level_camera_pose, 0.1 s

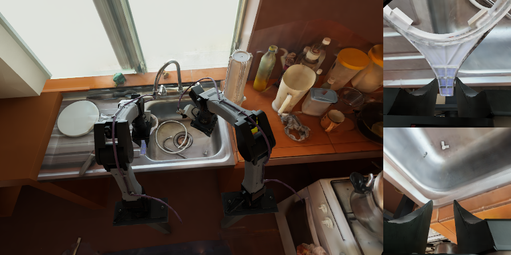R 64 833 477, -9 99 5, 41 -1 91, 34. L -248 874 436, 1 100 -3, 100 -1 0, 29. Camera 1085, -2 86 52, 100 2 0
R516708369491599505541499591034 L438719359501600497600499500029

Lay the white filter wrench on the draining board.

R512713369494600503538500593033 L429718363500600499600500502000
